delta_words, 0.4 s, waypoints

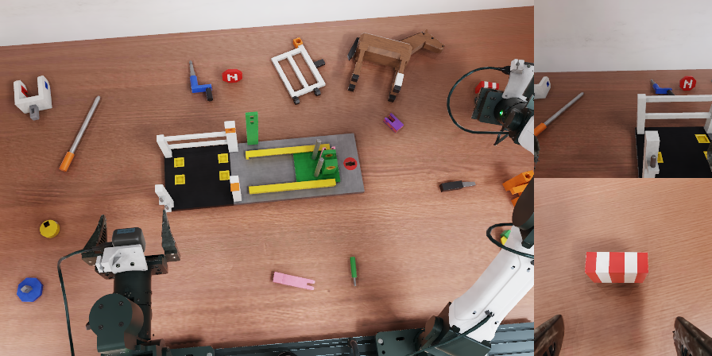R 515 864 489, 11 74 67, 99 0 -17, 65. L -213 724 178, -11 10 99, 99 4 10, 96. Camera 910, 1 94 33, 100 -1 0

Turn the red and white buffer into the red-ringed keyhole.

R right 2 up 2 away 29 tipaway 2 tipright 1 open 1 L right 0 tipaway 0
